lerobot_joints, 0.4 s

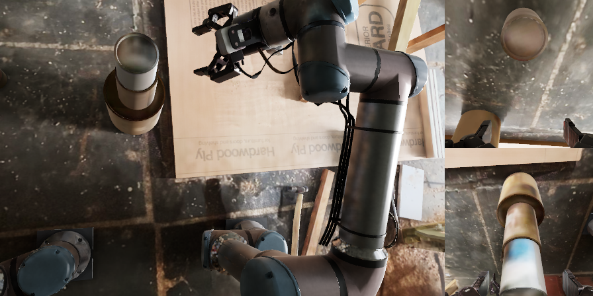R joints 87 -90 74 -71 -51 -93, 480 -28 494, 0 64 -77, -100 0 0, 87. L joints 108 -69 88 -105 -125 98, 582 474 212, 13 -57 -81, 98 20 1, 88. Camera 185 97 1118, 14 -27 -95, -3 -96 27
{"right_j1.pos": 86.9, "right_j2.pos": -90.3, "right_j3.pos": 73.5, "right_j4.pos": -70.7, "right_j5.pos": -50.9, "right_j6.pos": -93.5, "right_grip.pos": 99, "left_j1.pos": 107.9, "left_j2.pos": -69.1, "left_j3.pos": 88.4, "left_j4.pos": -105.4, "left_j5.pos": -125.1, "left_j6.pos": 98.2, "left_grip.pos": 100}

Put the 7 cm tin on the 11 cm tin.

{"right_j1.pos": 86.9, "right_j2.pos": -90.3, "right_j3.pos": 73.5, "right_j4.pos": -70.7, "right_j5.pos": -50.9, "right_j6.pos": -93.5, "right_grip.pos": 100, "left_j1.pos": 115.9, "left_j2.pos": -61.9, "left_j3.pos": 91.7, "left_j4.pos": -112.5, "left_j5.pos": -123.7, "left_j6.pos": 103.7, "left_grip.pos": 100}
